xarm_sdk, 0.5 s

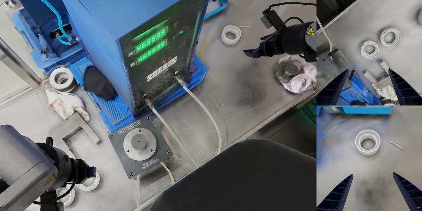R 388 -559 58, 57 5 -82, 9 -100 -1, 85. L 305 176 161, 0 0 -100, 50 87 0, 85. Camera 140 17 860, 29 -18 -94, -54 -84 0
right.set_servo_cartesian([388.4, -559.3, 58.3, -179.6, -34.7, 4.7])
right.set_gripper_position(707)
left.set_servo_cartesian([305.3, 176.4, 161.1, -179.7, -0.1, 150.1])
left.set_gripper_position(706)

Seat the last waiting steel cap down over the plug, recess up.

right.set_servo_cartesian([411.5, -555.9, 50.9, -179.8, -34.9, 5.0])
right.set_gripper_position(717)
left.set_servo_cartesian([305.3, 176.2, 160.9, -179.7, -0.1, 150.1])
left.set_gripper_position(715)
